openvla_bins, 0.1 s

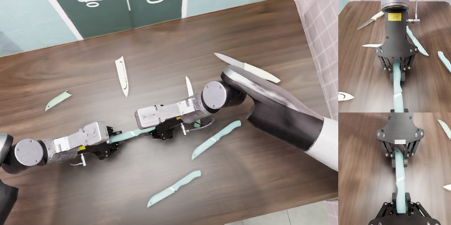R -53 41 899, -68 31 66, -29 -95 15, 17. L -134 67 900, 68 -9 73, 29 94 -15, 18. Camera 951, 0 -16 -99

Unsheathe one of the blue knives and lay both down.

130 127 128 128 128 128 0 125 129 128 128 128 128 0
